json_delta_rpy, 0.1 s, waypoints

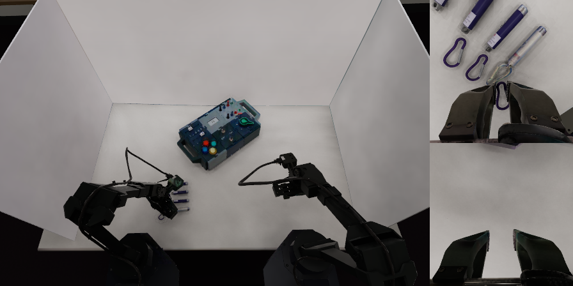R 196 -259 154, 0 -1 -100, -17 98 -1, 30. L 187 216 36, -5 -4 -100, -70 -72 6, 13. Camera -127 5 1078, 51 0 -86, -3 -100 -2

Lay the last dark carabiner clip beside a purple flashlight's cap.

{"right": {"position": {"x": -0.1, "y": -0.2, "z": 0.1}, "rotation": {"roll": 0.0, "pitch": 0.0, "yaw": 0.2}, "grip": 0.46}, "left": {"position": {"x": 67.3, "y": 1.1, "z": 6.8}, "rotation": {"roll": -0.2, "pitch": -0.8, "yaw": -18.3}, "grip": 0.11}}
